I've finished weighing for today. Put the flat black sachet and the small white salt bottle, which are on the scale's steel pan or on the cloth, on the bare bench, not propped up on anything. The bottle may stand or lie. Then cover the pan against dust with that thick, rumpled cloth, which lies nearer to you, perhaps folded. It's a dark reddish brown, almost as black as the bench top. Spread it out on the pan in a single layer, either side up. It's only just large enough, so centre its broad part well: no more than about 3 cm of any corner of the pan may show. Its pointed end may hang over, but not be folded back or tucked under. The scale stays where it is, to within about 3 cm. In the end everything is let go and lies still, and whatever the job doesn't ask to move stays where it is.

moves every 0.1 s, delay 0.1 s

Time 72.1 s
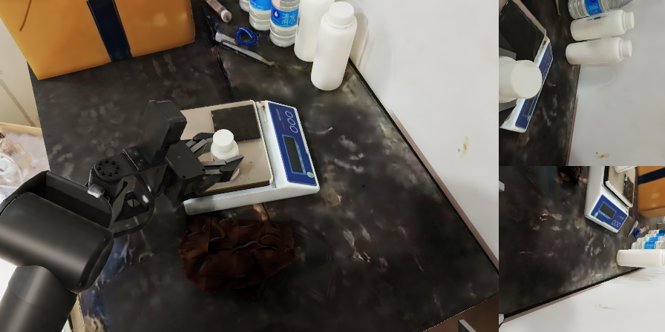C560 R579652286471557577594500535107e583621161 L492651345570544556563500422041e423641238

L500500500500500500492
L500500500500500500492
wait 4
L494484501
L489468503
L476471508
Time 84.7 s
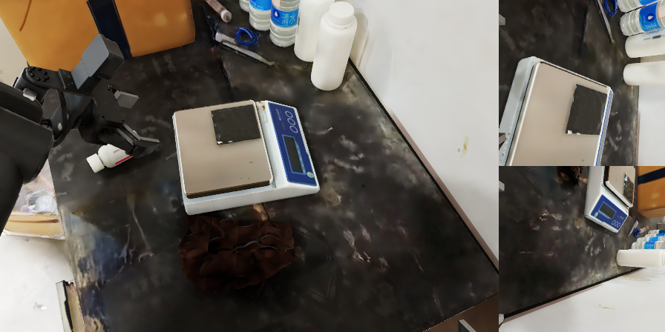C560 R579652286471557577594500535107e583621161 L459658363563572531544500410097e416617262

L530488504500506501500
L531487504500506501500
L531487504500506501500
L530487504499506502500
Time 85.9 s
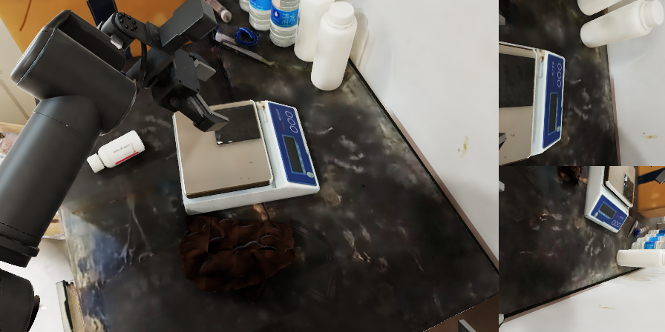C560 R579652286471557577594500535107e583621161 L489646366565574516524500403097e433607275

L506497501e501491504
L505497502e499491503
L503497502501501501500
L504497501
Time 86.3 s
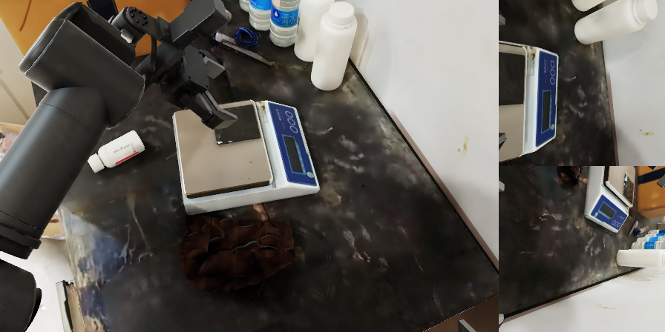C560 R579652286471557577594500535107e583621161 L492645366565574515522500402097e434604276

L506497501500501500500
L505498501
L502499501
hold
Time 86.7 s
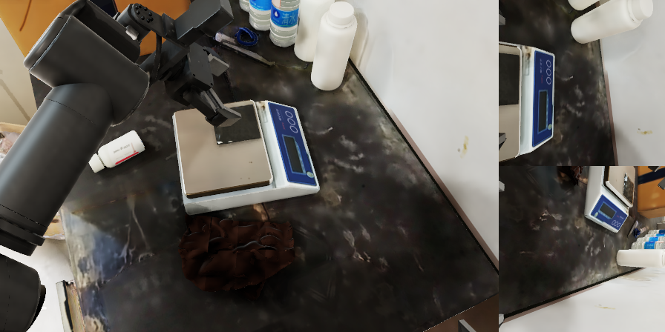C560 R579652286471557577594500535107e583621161 L494645366565575514521500402097e436603277

hold
hold
L502514500500501500500
L503526500
L501528499
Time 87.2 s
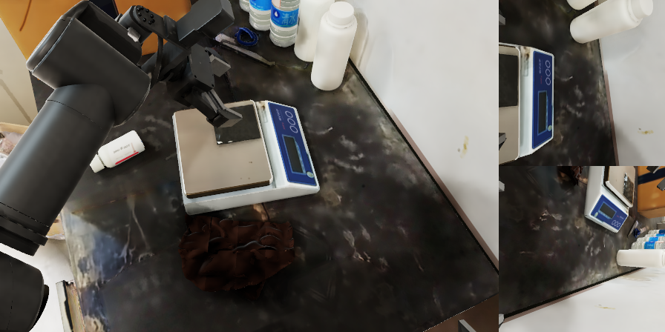C560 R579652286471557577594500535107e583621161 L495647367566574514520501402097e437603277

L501525499499501501500
L501521500
L501518500
L500515500
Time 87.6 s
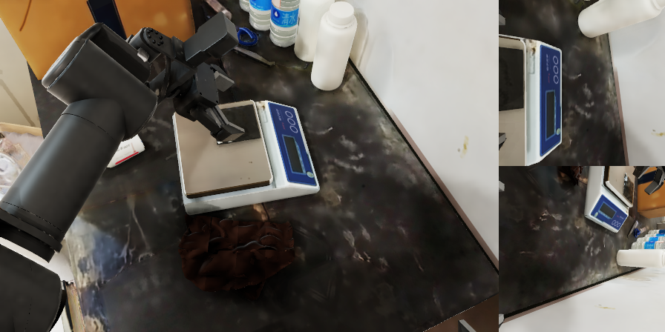C560 R579652286471557577594500535107e583621161 L495656367565575513519500402097e441605277

L500512499
L500510499
L500509500
L500509500e501496502
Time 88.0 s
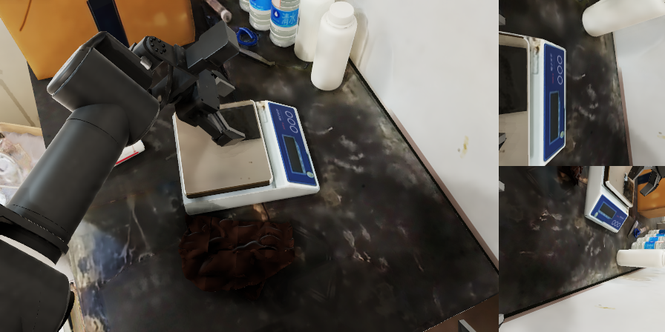C560 R579652286471557577594500535107e583621161 L496660367565575513519500402097e442605277

L500508500e500496502
L497507501
L499506500
L500504500
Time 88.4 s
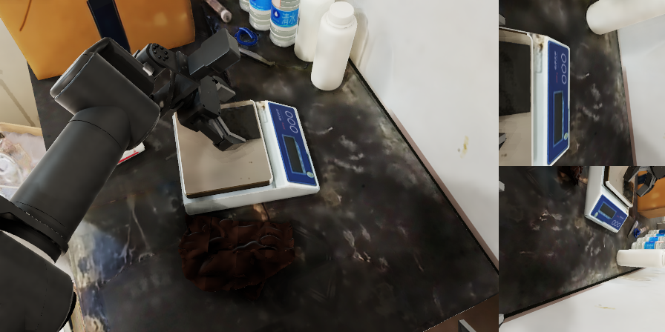C560 R579652286471557577594500535107e583621161 L496663367565575513519500402097e443604277

L500502500
hold
hold
hold
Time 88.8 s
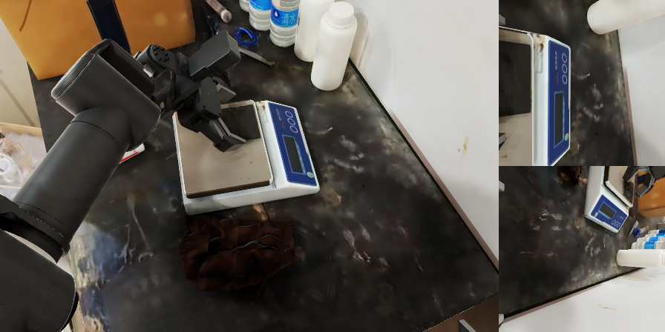C560 R579652286471557577594500535107e583621161 L496663367565575513519500402097e444604277

L500501500500500500492
L500501500500500500492
L500501500500500500484
L500500500500500500484
L500500500500500500484
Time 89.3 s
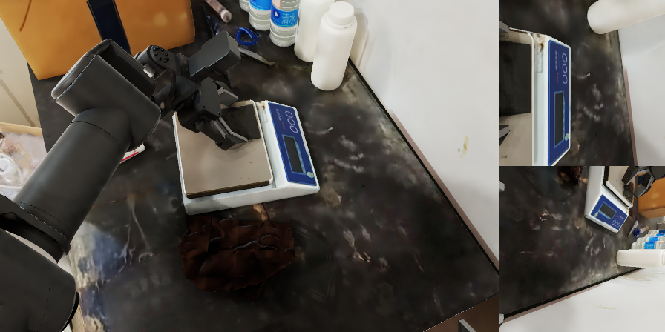C560 R579652286471557577594500535107e583621161 L496663367565575513519500402083e444604277

L500501500500500500486
L499502499500500500491
L499502499500500500492
L500502499500500500492
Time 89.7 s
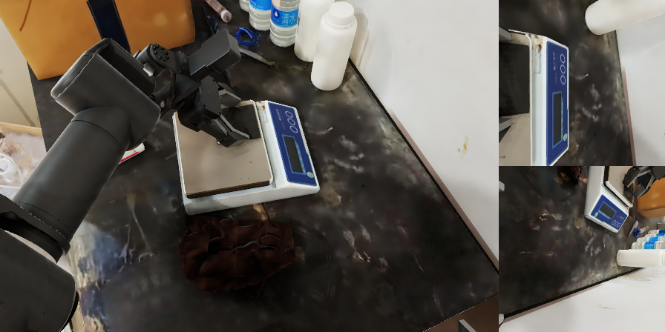C560 R579652286471557577594500535107e583621161 L496663367566574513519500402076e444604277

L500502499
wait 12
L495486495
L490470490499501500490
L484473483501505499490
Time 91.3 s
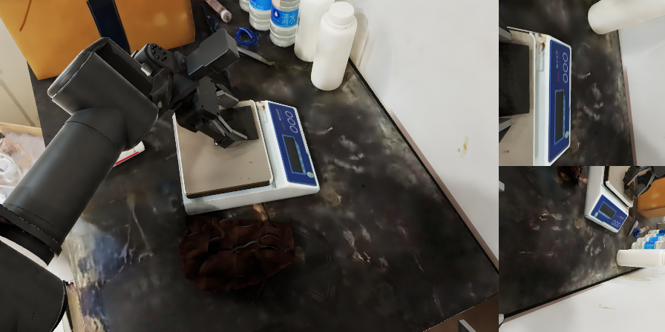C560 R579652286471557577594500535107e583621161 L494661365565575512520499402076e439605276

L480486478502506499490
L477497476500505500490
L478497475500506500490
L478496475501506499490
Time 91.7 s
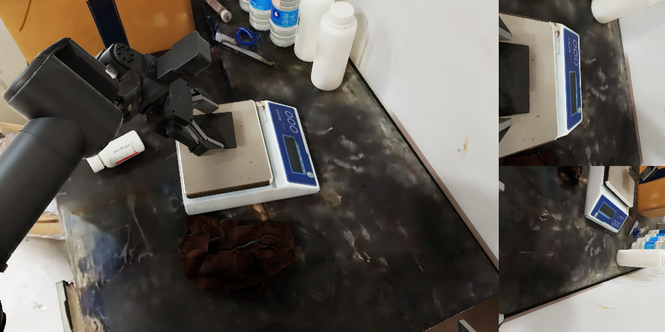C560 R579652286471557577594500535107e583621161 L485656357565575508512500401076e424608271

L476498475500505499490
L476498474500506499490
L477496474501506499490
L476497474501505500490
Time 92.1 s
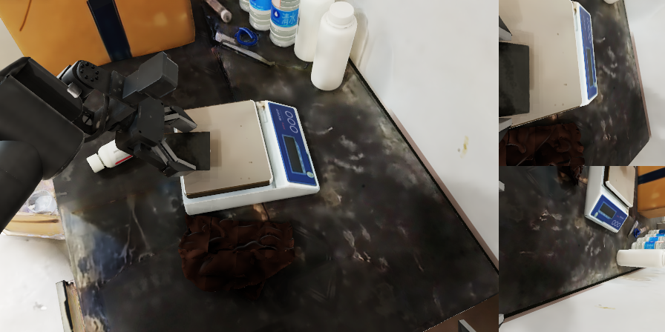C560 R579652286471557577594500535107e583621161 L475656346566575503505499400076e412610264

L477498474500506500490
L476499474500506499490
L477499476501505499490
L478505476501506500490
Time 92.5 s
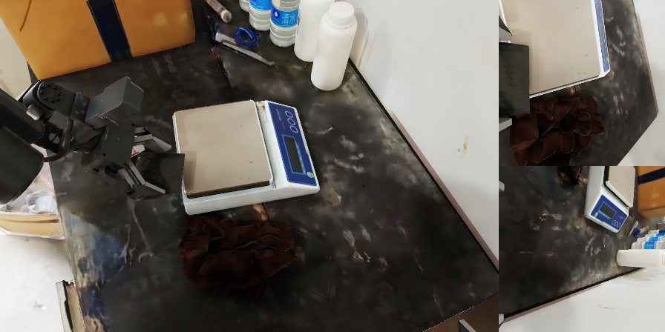C560 R579652286471557577594500535107e583621161 L465656336566575498497500400076e402611256

L479510476500507500490
L482511480500506500490
L484517483500506499490
L485524484500506499490
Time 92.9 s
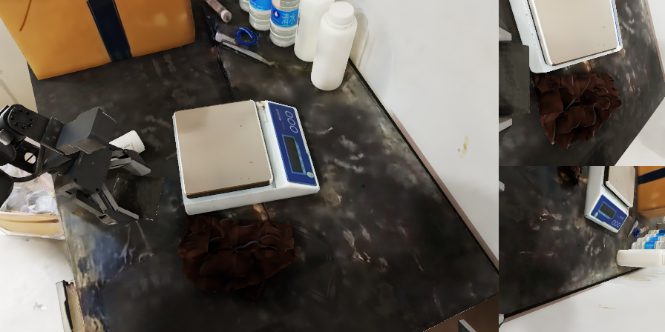C560 R579652286471557577594500535107e583621161 L457660327566575492488501401076e396612250

L484527485499505500490
L487525487499505501490
L489523490500505500490
L492519491500504500490
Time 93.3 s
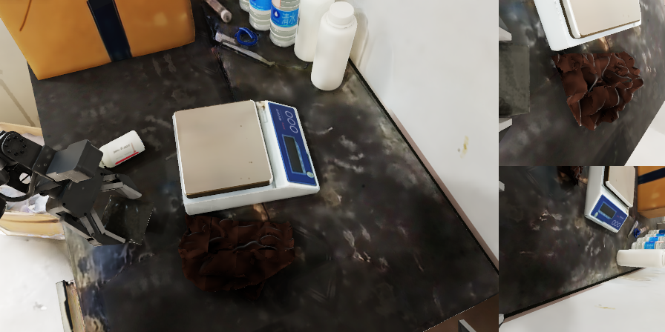C560 R579652286471557577594500535107e583621161 L451671322565575487480500402076e396614247

L494516493500503500490
L496509496e505507499
L498508498
L500507500
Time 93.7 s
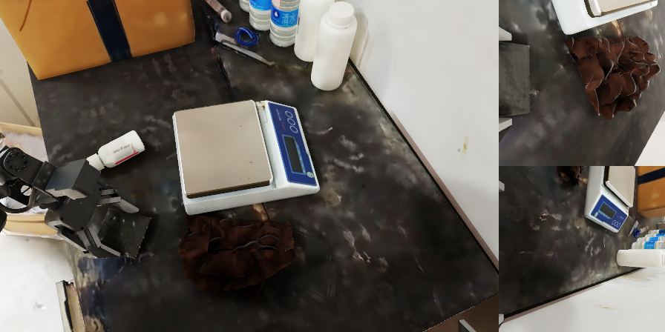C560 R579652286471557577594500535107e583621161 L448678319564575484476500403076e397617247

L500506500
L500505500
L500504501
L500505500
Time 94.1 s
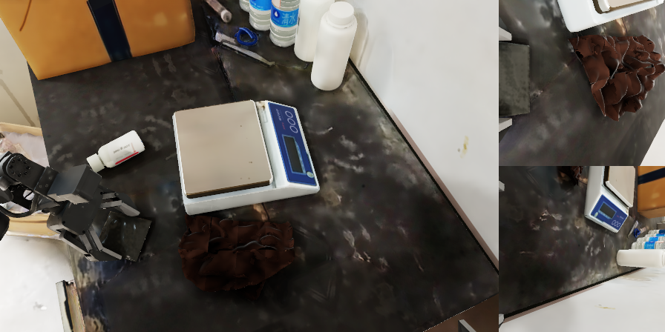C560 R579652286471557577594500535107e583621161 L448681319565575484477500403076e399618247

L500504500
L500504500
hold
hold
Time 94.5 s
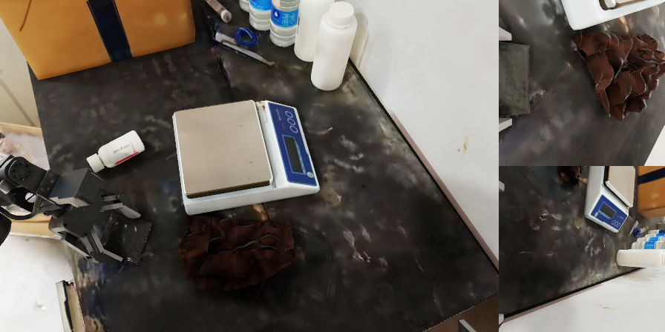C560 R579652286471557577594500535107e583621161 L448682319565574484476500403076e399619247

hold
hold
L499500500500501500514
L499500500500501500514
L499500501500500501511
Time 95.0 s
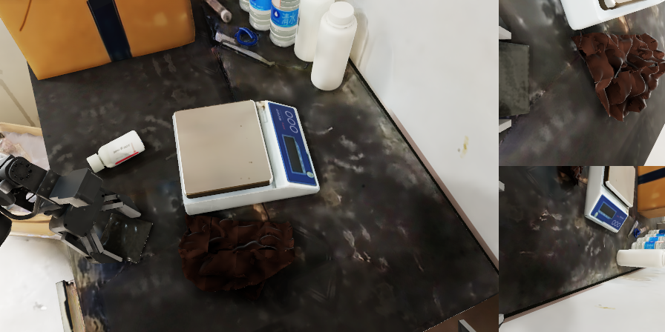C560 R579652286471557577594500535107e583621161 L448683319565574484476500403082e400619247

L501498501
L501498501
hold
hold
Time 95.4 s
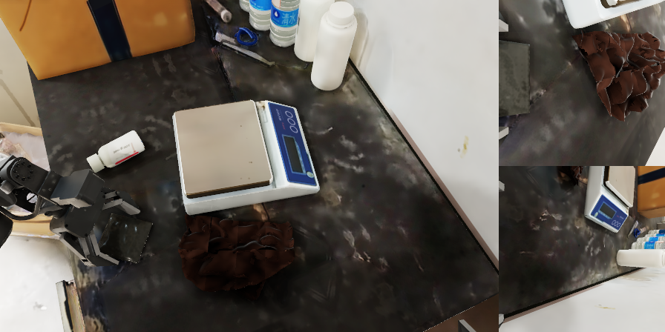C560 R579652286471557577594500535107e583621161 L448683318564575484476500403089e399619247

L500478499
L500457497
L505460494507499500500
L510475488513497500500
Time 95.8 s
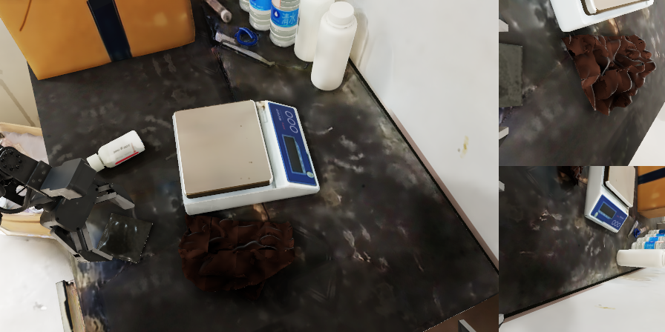C560 R579652286471557577594500535107e583621161 L448673318564575486477501403089e394615244

L513489479515497500500
L514493476516497500500
L515495474516496501500
L516495474516496501500
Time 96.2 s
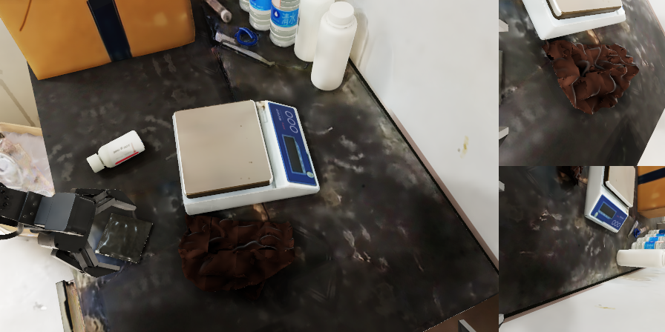C560 R579652286471557577594500535107e583621161 L453666312564576509484525405089e384610230

L518495474515497501500
L517496475515497501500
L518497476516497501500
L518499477516496501500
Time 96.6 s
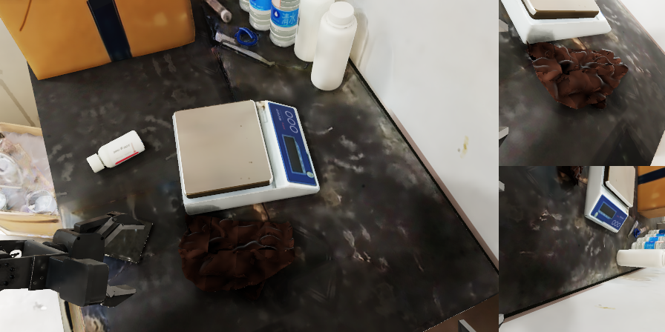C560 R579652286471557577594500535107e583621161 L459664304562571532489548413089e378603218

L522501477515496500500
L524502477515497500500
L528504478515497500500
L530506479515496500500
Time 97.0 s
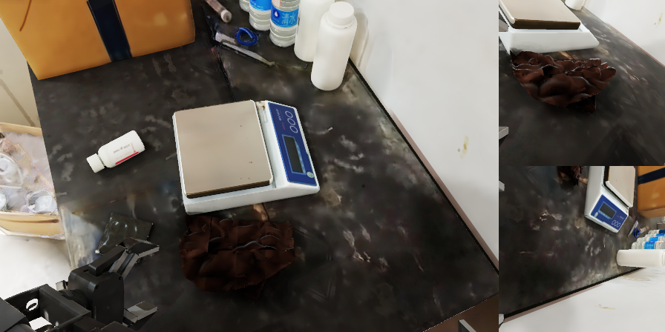C560 R579652286471557577594500535107e583621161 L467663298558561554494569428089e376601212

L531507482513496500500e512533489
L528507485510497499500e514534489
L522506489508497498500
L512505493504499499500
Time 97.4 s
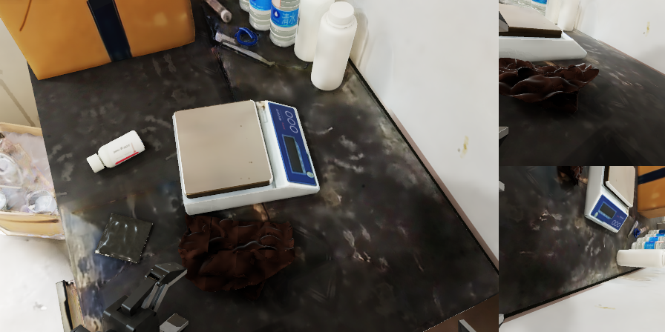C560 R579652286471557577594500535107e583621161 L477665293554549568497582444089e380611209

L510504494503499500500
L509503497505498501500
L511505494504499499500
L508504496504499499500
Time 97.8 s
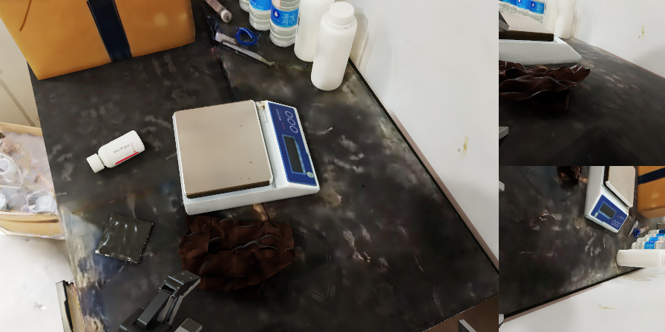C560 R579652286471557577594500535107e583621161 L482665291553543573498586450089e384617208

L506504497503499500500
L506504497502499500500
L505503497503498500500
L505503497503499500500
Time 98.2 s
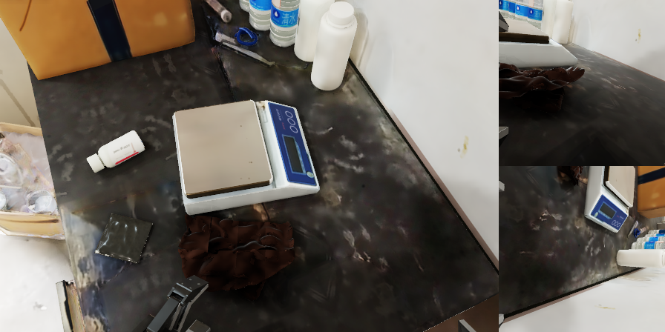C560 R579652286471557577594500535107e583621161 L484666290552539576499589454089e386621207

L505504497
L502502499
hold
hold
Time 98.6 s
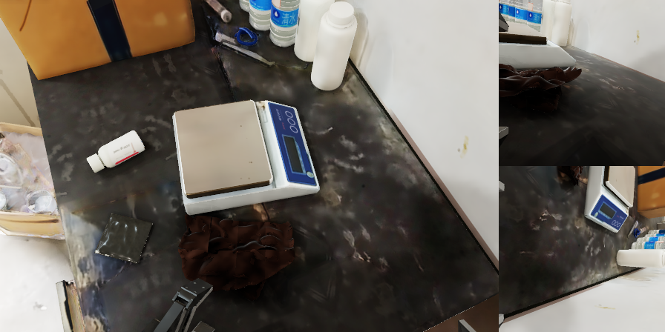C560 R579652286471557577594500535107e583621161 L486667290552538577499590456089e388623206

hold
L502510506500499500460
L504517511500499500460
L503513509500500500470
L502507511501500500490
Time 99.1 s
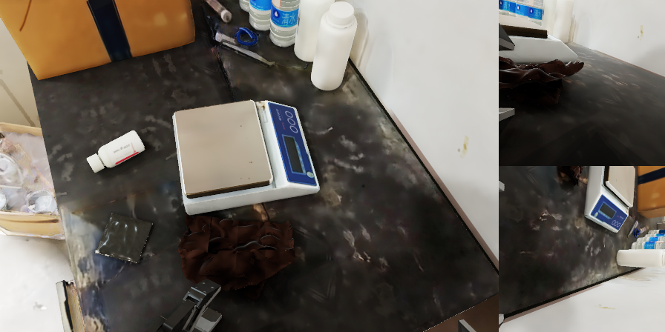C560 R579652286471557577594500535107e583621161 L487671292552538577500590456054e390625207

L502505513
L502504513
L501501509
L501500508
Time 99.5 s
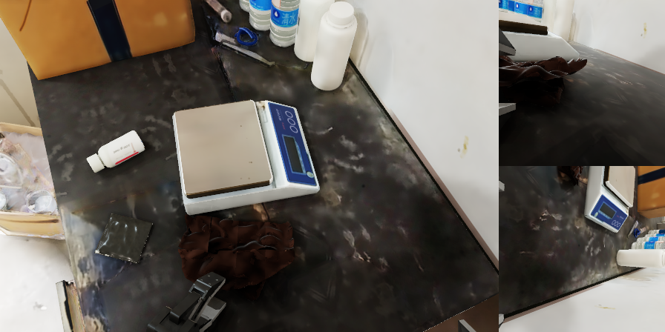C560 R579652286471557577594500535107e583621161 L488673296552538577500590456049e392627209

L501499508
L501498508
L501498507
L501499507
